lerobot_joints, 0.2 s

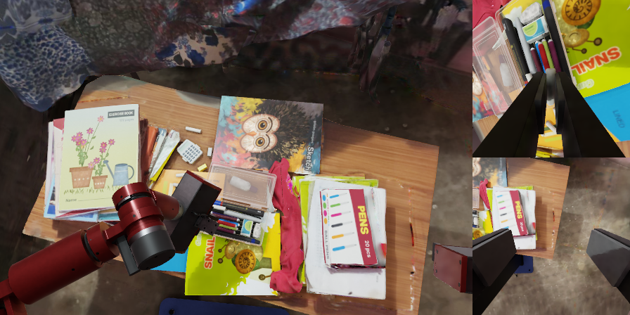R joints 130 -91 72 116 7 -140 -157, 338 -425 283, 27 -2 -96, -1 -100 2, 78. L joints -109 -118 142 -58 -5 74 62, 392 13 82, 6 -30 -95, -88 44 -20, 7. Camera 260 -112 926, 31 9 -95, 9 -99 -6
{"right_j1.pos": 129.9, "right_j2.pos": -91.4, "right_j3.pos": 72.0, "right_j4.pos": 116.2, "right_j5.pos": 7.5, "right_j6.pos": -139.8, "right_j7.pos": -157.0, "right_grip.pos": 100, "left_j1.pos": -108.6, "left_j2.pos": -118.4, "left_j3.pos": 142.2, "left_j4.pos": -57.5, "left_j5.pos": -5.4, "left_j6.pos": 74.0, "left_j7.pos": 61.9, "left_grip.pos": 9}

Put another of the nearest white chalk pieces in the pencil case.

{"right_j1.pos": 129.9, "right_j2.pos": -91.4, "right_j3.pos": 72.0, "right_j4.pos": 116.2, "right_j5.pos": 7.5, "right_j6.pos": -139.8, "right_j7.pos": -157.0, "right_grip.pos": 99, "left_j1.pos": -105.3, "left_j2.pos": -123.2, "left_j3.pos": 143.1, "left_j4.pos": -51.4, "left_j5.pos": 5.8, "left_j6.pos": 63.8, "left_j7.pos": 45.7, "left_grip.pos": 3}
